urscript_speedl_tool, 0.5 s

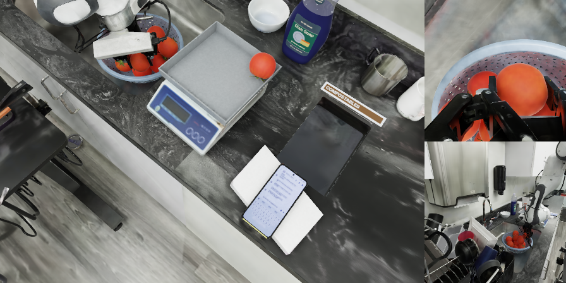R -163 712 566, 16 99 2, -98 16 -11, 54. Camera 672, 5 91 41, 100 -6 0

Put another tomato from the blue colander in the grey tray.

speedl(in_tool([0.027, -0.069, -0.211, 0.00, -0.02, 0.02]), a=5)
rq_move(214)
